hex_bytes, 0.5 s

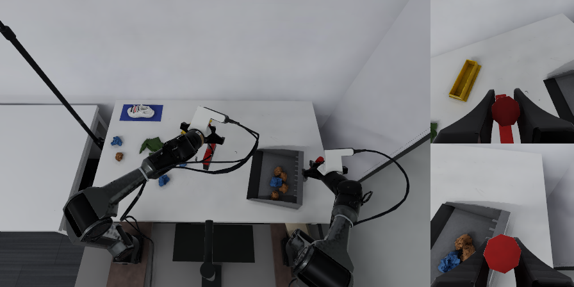R 360 782 368, -3 67 74, 100 -2 6, 20. L -19 682 451, 31 64 70, 92 0 -40, 19. Camera 957, 0 87 50, 100 0 0

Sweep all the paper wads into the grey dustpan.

800800800800800800FFF70129A78E8337BF796FFF
